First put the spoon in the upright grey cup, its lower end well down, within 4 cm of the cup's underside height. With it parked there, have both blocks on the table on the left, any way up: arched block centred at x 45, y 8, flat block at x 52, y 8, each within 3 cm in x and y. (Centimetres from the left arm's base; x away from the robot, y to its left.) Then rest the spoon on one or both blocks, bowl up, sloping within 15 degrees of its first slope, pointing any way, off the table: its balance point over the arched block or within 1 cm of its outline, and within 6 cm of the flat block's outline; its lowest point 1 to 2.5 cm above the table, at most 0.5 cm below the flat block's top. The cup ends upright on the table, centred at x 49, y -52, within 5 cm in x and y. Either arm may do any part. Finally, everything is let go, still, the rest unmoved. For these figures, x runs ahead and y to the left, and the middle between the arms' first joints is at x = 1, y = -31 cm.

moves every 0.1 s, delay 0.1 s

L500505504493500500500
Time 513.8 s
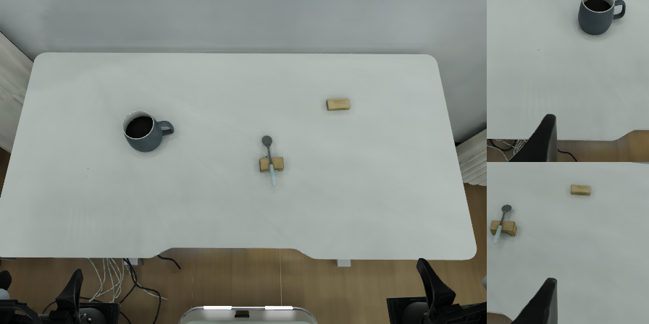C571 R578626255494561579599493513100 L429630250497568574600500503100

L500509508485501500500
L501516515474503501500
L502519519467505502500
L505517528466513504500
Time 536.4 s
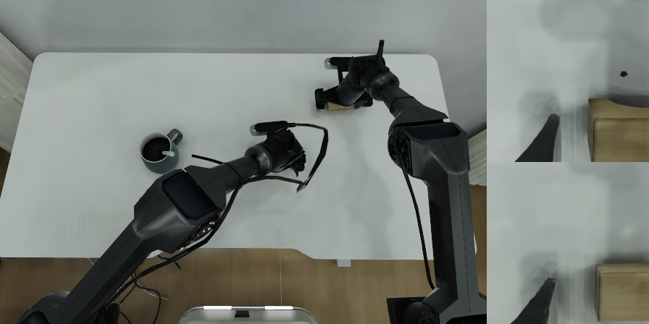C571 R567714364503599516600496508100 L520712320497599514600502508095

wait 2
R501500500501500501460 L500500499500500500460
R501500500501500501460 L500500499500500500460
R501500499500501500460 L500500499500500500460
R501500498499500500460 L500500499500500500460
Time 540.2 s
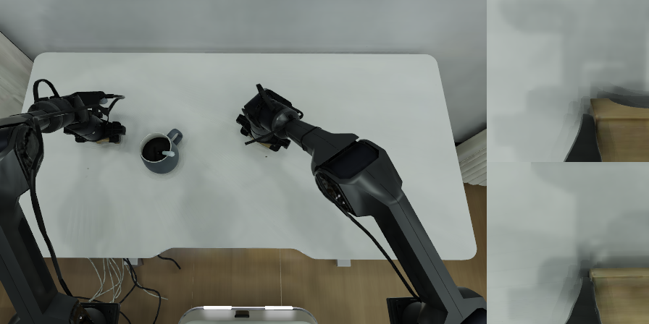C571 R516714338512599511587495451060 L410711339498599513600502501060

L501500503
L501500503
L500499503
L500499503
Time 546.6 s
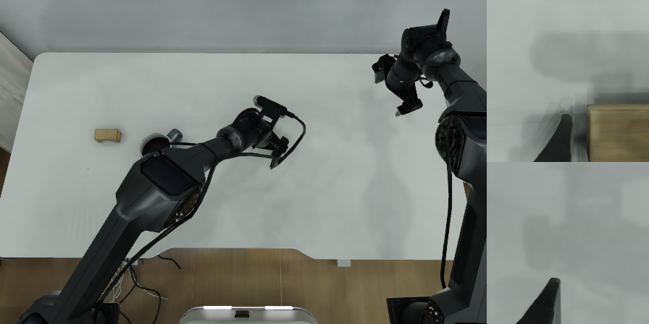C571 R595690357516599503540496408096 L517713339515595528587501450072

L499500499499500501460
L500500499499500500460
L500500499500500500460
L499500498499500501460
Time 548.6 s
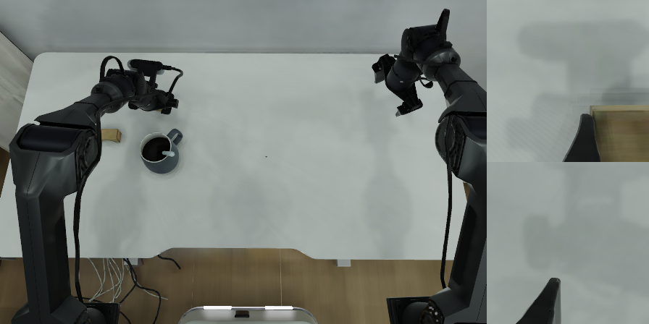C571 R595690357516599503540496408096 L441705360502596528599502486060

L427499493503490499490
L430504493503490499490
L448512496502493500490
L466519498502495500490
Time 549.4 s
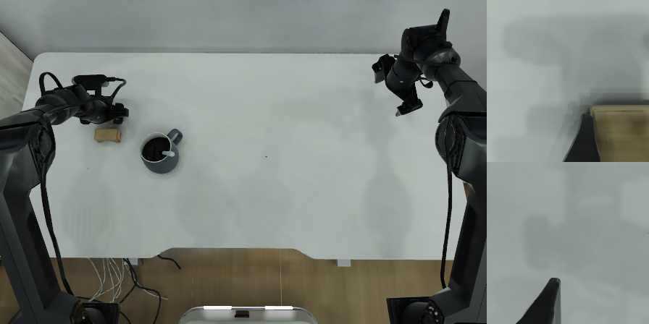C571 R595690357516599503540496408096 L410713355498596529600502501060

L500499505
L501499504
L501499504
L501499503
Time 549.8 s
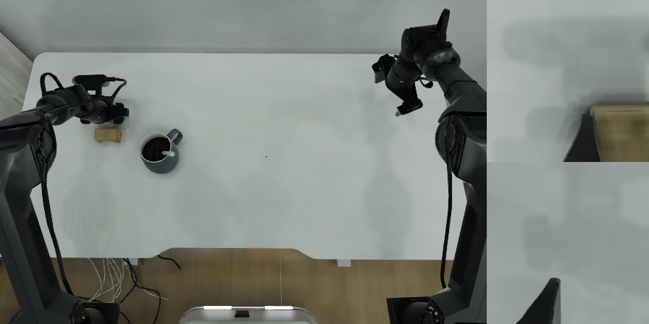C571 R595690357516599503540496408096 L410713356498596529600502501060

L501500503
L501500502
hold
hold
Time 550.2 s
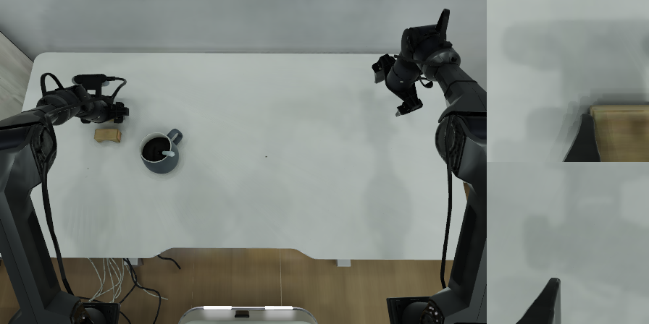C571 R595690357516599503540496408096 L410713356498595531600501502060

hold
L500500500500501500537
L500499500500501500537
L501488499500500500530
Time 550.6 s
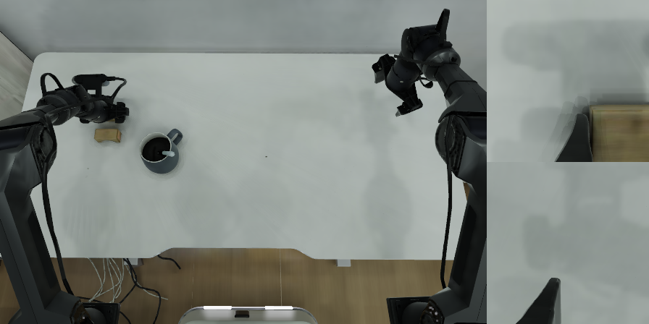C571 R595690357516599503540496408096 L410713357498595531600501501076

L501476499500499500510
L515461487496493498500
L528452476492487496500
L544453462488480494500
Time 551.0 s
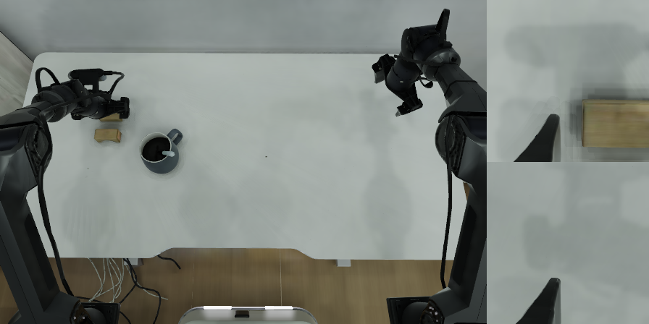C571 R595690357516599503540496408096 L412705356498595531600500506096

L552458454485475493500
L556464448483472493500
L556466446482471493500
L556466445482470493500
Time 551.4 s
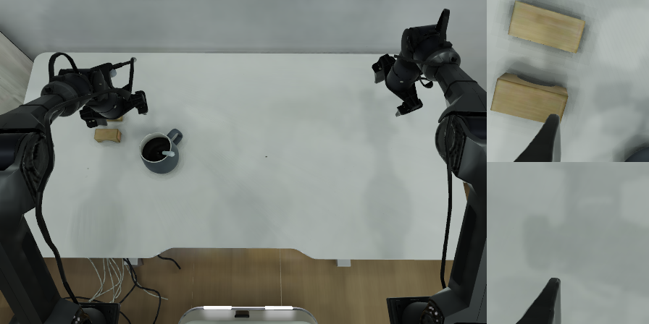C571 R595690357516599503540496408096 L429691344500599517594495532096

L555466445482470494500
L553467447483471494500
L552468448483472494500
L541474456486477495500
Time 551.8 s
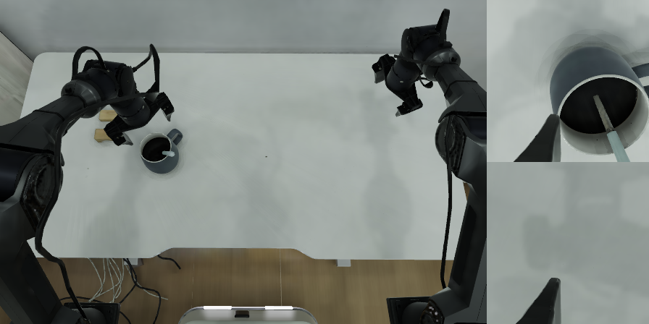C571 R595690357516599503540496408096 L445681331503600503582496558096

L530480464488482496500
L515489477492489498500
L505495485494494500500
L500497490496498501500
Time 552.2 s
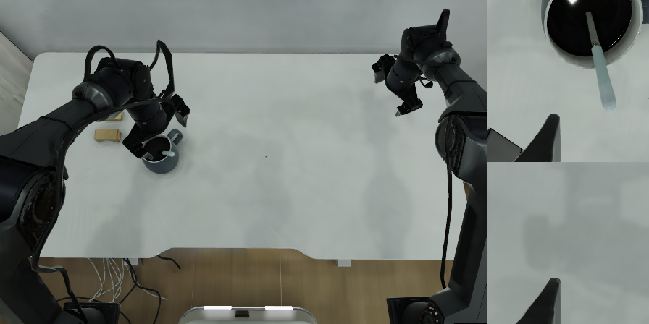C571 R595690357516599503540496408096 L457674321509599493567499574096

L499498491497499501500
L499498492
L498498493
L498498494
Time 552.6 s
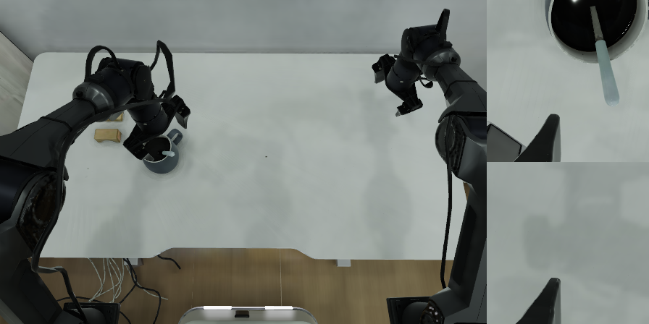C571 R595690357516599503540496408096 L458674320509599492566501575096

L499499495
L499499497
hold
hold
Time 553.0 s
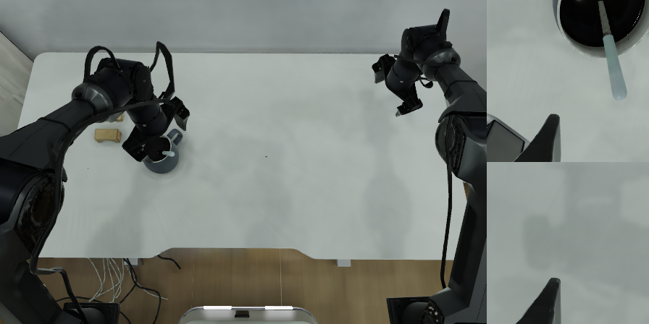C571 R595690357516599503540496408096 L457673319508599490566502575096

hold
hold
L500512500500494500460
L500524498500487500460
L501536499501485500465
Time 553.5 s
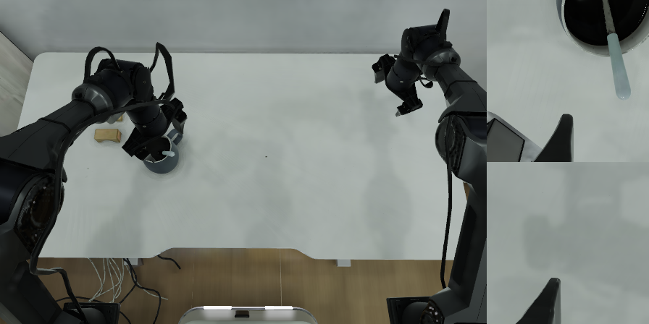C571 R595690357516599503540496408096 L457674318508599489563503577072

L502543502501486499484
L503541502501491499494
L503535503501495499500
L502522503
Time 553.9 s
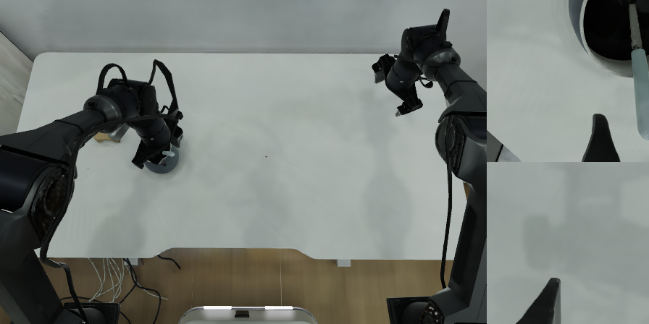C571 R595690357516599503540496408096 L457685317509599490553503585046

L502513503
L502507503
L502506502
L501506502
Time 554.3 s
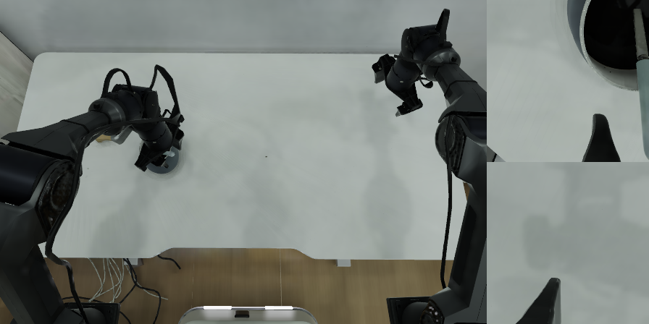C571 R595690357516599503540496408096 L457688317509599491552503585046

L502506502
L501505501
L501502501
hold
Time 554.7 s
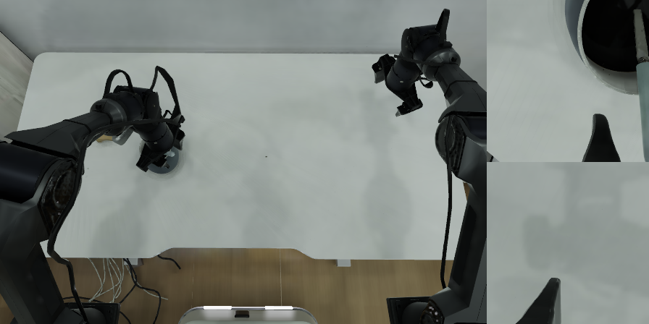C571 R595690357516599503540496408096 L457690317509599491552502586046

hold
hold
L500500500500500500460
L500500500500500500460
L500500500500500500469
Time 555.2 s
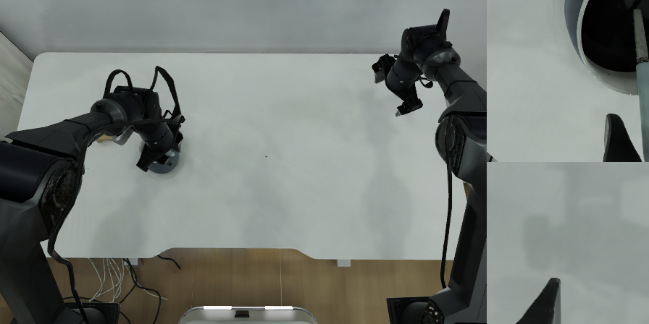C571 R595690357516599503540496408096 L457690317510599491552502586022

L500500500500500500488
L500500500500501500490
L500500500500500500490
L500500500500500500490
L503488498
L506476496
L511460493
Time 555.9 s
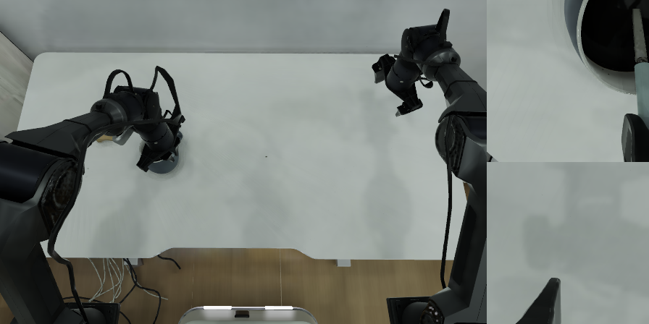C571 R595690357516599503540496408096 L458689317510599492551502586011

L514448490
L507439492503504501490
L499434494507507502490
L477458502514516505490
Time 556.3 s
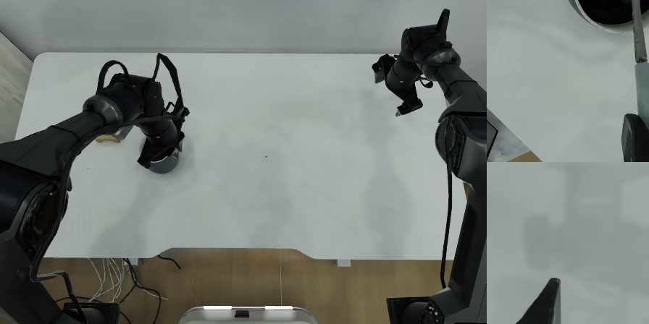C571 R595690357516599503540496408096 L462674315511599493552500585011

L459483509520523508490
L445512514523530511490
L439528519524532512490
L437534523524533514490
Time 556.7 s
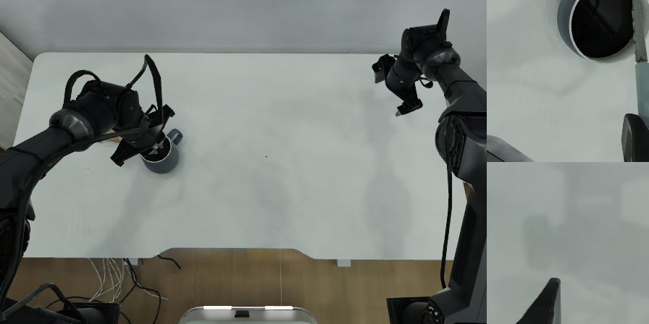C571 R595690357516599503540496408096 L451670316505599510571490569011

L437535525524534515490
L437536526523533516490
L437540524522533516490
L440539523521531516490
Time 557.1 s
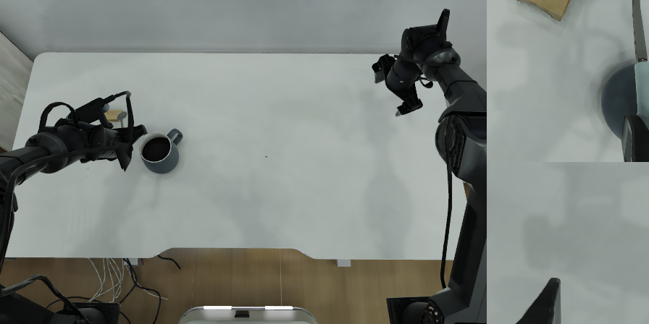C571 R595690357516599503540496408096 L433682321499595530590488542011

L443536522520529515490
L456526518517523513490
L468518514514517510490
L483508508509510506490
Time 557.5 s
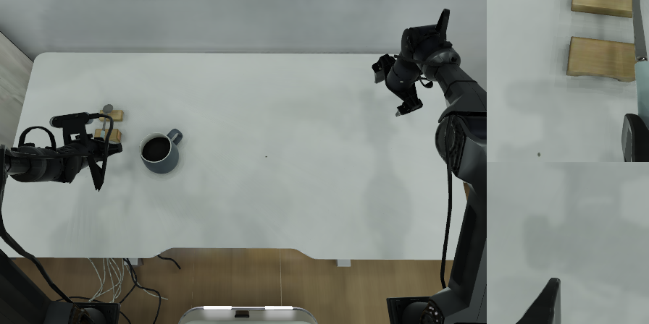C571 R595690357516599503540496408096 L414696327497587549599496512011

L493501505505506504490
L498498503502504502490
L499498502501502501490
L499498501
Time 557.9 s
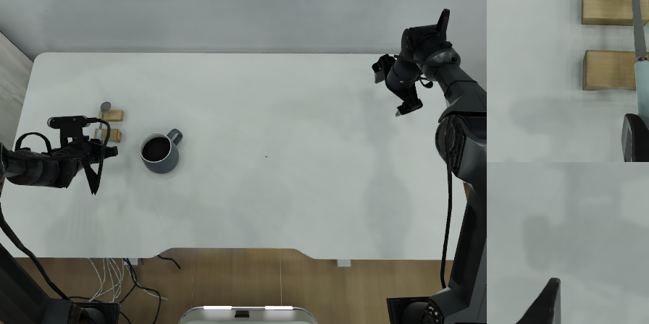C571 R595690357516599503540496408096 L410698329497583555600500505011

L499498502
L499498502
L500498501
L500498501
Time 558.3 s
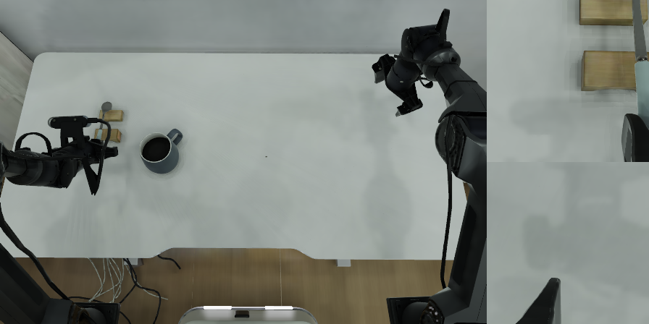C571 R595690357516599503540496408096 L410698329498583555600500504011

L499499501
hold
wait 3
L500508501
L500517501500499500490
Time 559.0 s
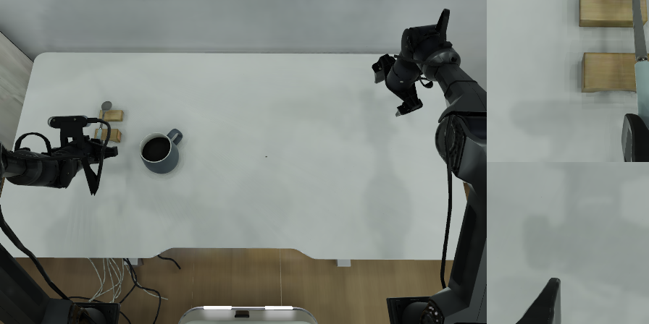C571 R595690357516599503540496408096 L410698329498583556600500503011

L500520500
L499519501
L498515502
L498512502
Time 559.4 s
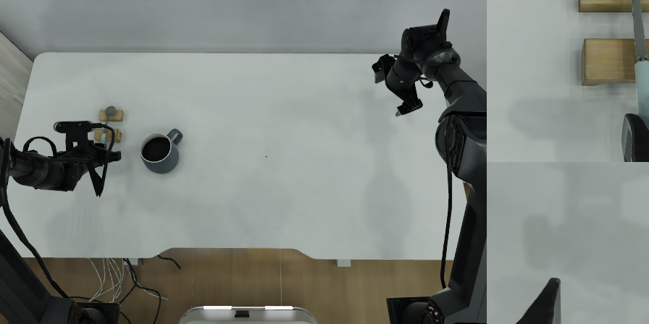C571 R595690357516599503540496408096 L411704329498583555600501502011

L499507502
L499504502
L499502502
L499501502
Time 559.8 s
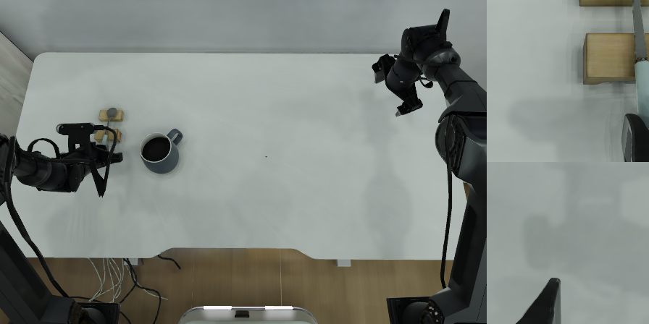C571 R595690357516599503540496408096 L411706329498583556600501502011

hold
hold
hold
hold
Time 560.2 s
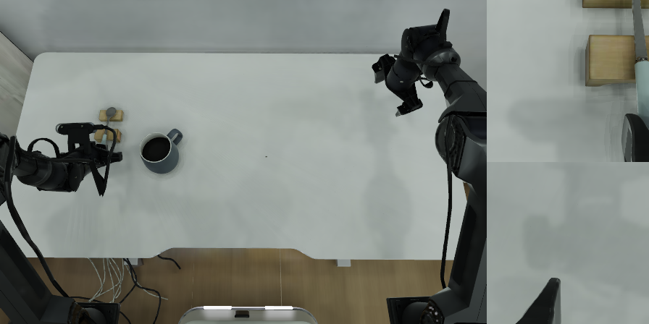C571 R595690357516599503540496408096 L410706329498583556600501504011

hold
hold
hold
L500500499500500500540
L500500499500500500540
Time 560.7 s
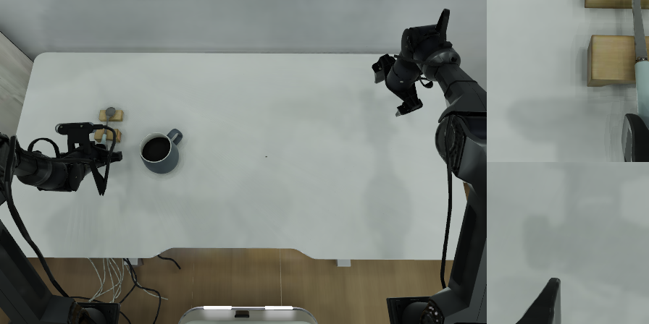C571 R595690357516599503540496408096 L410706329497583556600501504015

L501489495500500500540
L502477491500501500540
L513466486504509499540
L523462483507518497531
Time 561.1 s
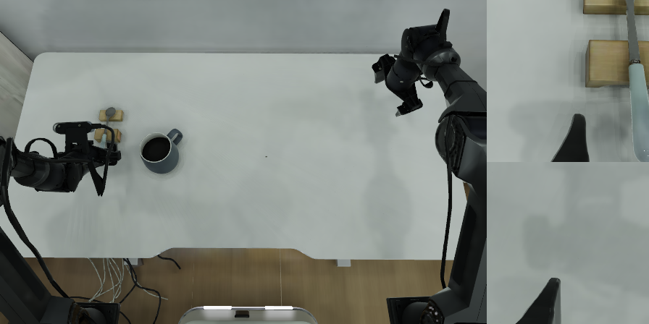C571 R595690357516599503540496408096 L411702329498582557600501503077

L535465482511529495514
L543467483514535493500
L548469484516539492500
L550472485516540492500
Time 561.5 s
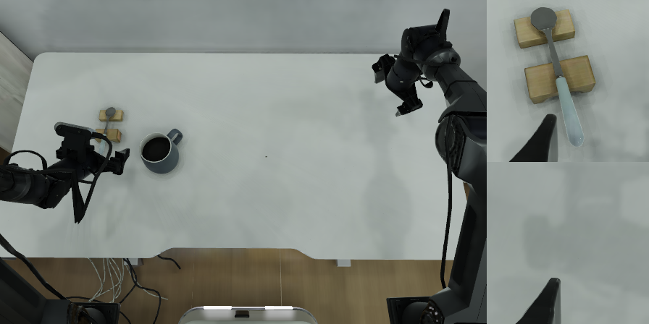C571 R595690357516599503540496408096 L421691324521574564596497473099

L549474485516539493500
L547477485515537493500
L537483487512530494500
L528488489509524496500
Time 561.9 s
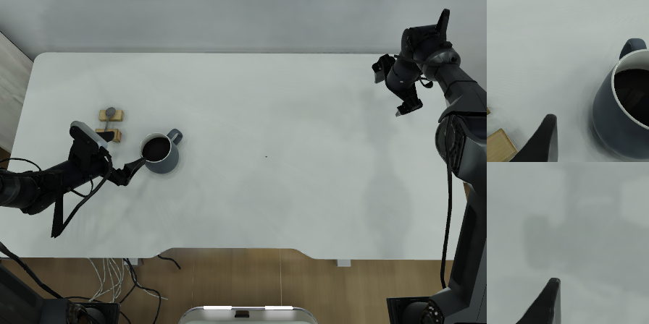C571 R595690357516599503540496408096 L435683321550560562579497439099

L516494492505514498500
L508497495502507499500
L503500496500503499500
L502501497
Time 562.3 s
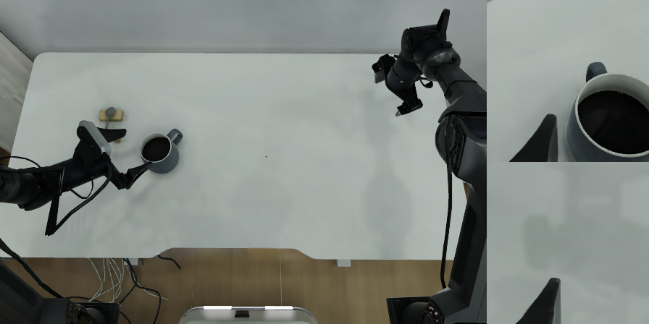C571 R595690357516599503540496408096 L441680319564553556566500425099

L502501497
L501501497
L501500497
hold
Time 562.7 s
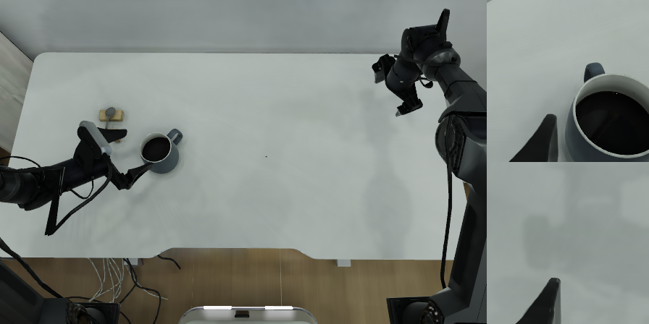C571 R595690357516599503540496408096 L442680318564553555565500424099

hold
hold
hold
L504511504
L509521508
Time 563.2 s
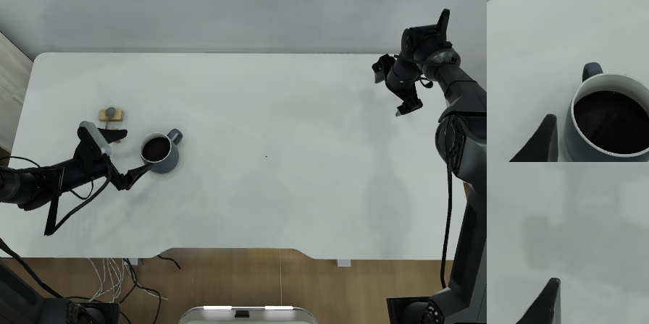C571 R595690357516599503540496408096 L442680318565553555565500424099

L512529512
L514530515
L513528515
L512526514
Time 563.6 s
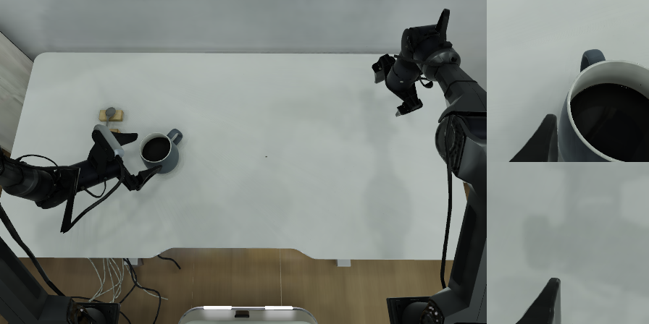C571 R595690357516599503540496408096 L446690320565554553564498423099

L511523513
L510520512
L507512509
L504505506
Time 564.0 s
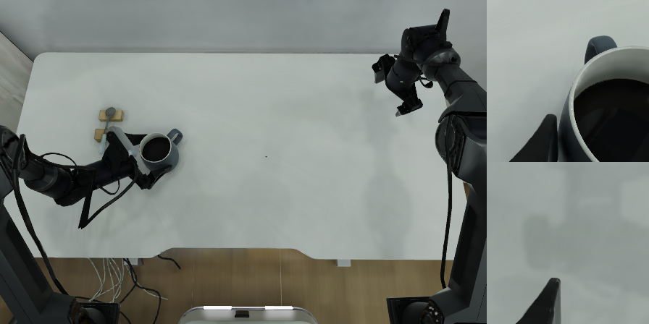C571 R595690357516599503540496408096 L449698323565554554564498423099

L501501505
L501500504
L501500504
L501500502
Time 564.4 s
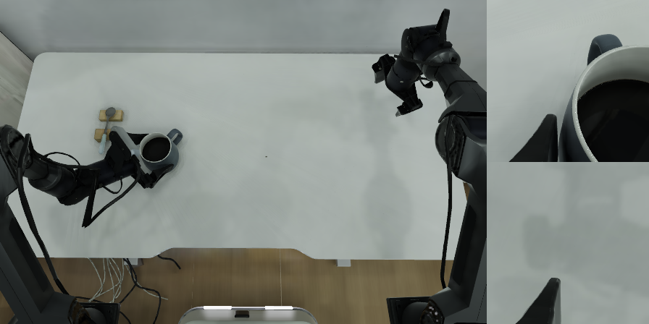C571 R595690357516599503540496408096 L450699324565554554565499424099

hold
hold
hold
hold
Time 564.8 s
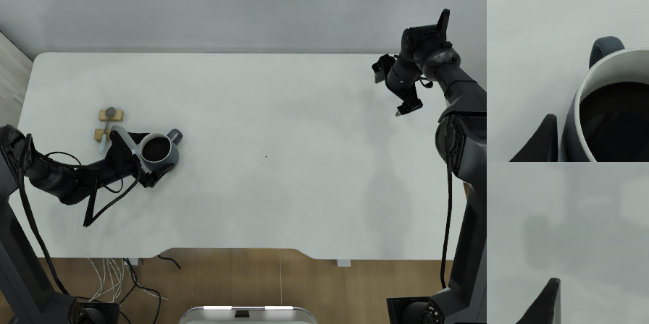C571 R595690357516599503540496408096 L450699324565553555565499424099

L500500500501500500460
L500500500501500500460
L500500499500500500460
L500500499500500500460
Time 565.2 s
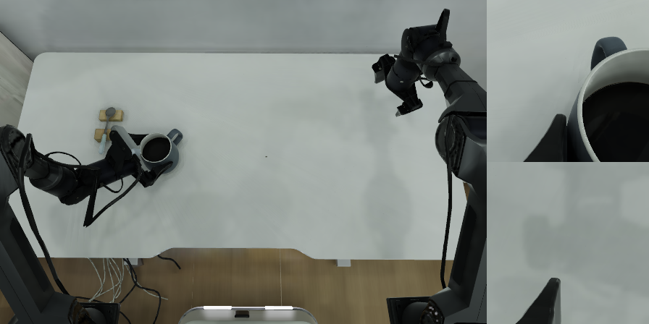C571 R595690357516599503540496408096 L450699325564553555565500424089

L500500499500500500460
L501490500
L501480501501500500490
L501472501
L500462503
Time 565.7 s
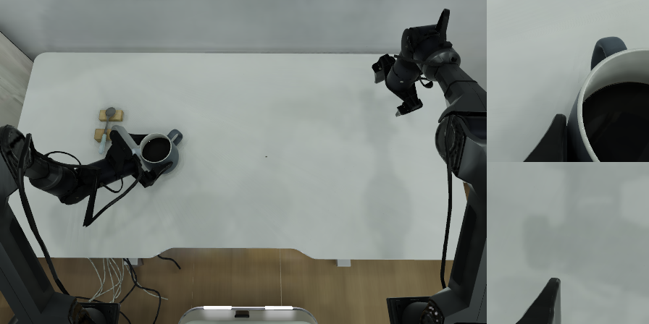C571 R595690357516599503540496408096 L449699324563555554565500424089

L502458505504500497490
L504453509507501495490
L505457512509501494490
L504462513509501494490
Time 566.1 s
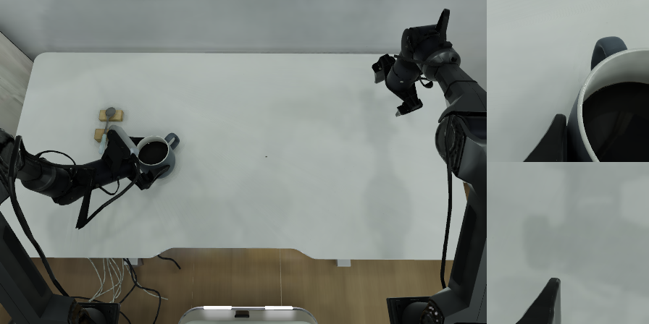C571 R595690357516599503540496408096 L449695321561560551566497425089

L504467513509501495490
L504469512508501495490
L504469512508501495490
L504469512509501494490
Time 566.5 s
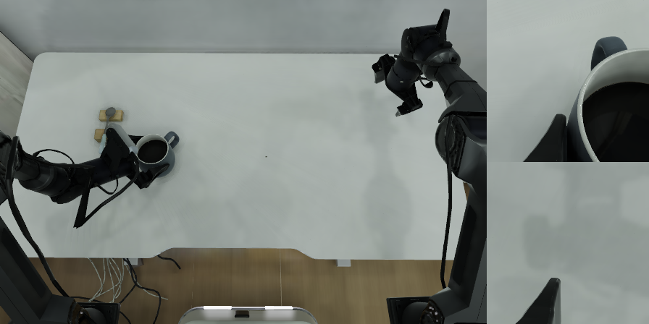C571 R595690357516599503540496408096 L449694322561560551565497424089

L504473511508500495490
L504479509507500495490
L503487506504500497490
L501494503
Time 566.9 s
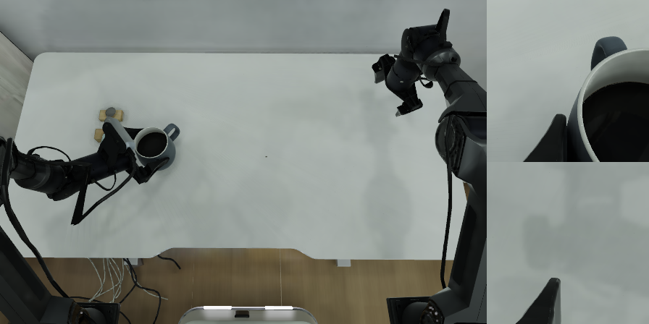C571 R595690357516599503540496408096 L450688324564555554564500424089

L500498502
hold
hold
L510500504
L520500506500499499490
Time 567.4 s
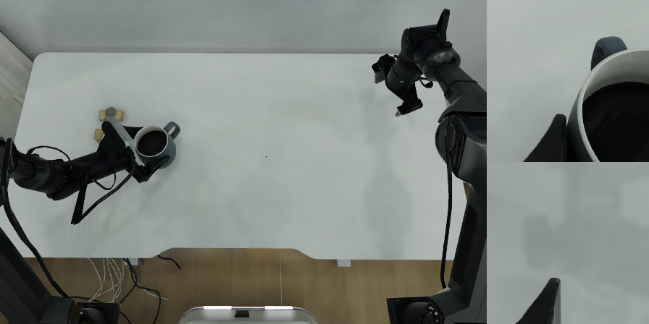C571 R595690357516599503540496408096 L450687324564554554565500424089

L537500509501498499490
L549501511501497500490
L557502512500497500490
L560504511499496501490
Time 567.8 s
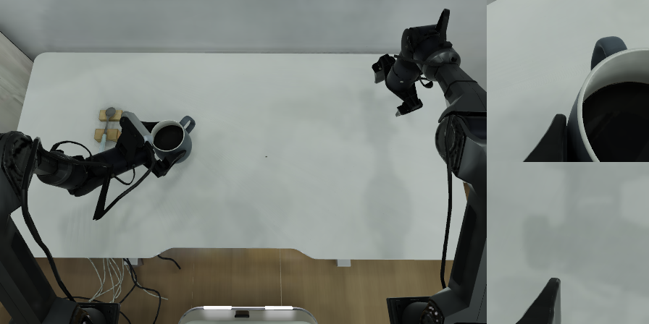C571 R595690357516599503540496408096 L462686327564552557566500425089

L560505512499496501490
L560505514499495501490
L560503516500495501490
L560502517500495501490
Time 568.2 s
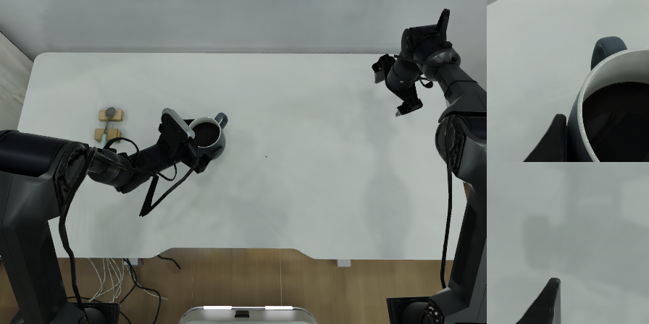C571 R595690357516599503540496408096 L480687330563553558568499427089

L561500518500496501490
L561499518500496501490
L562498517501496500490
L563496517501496500490
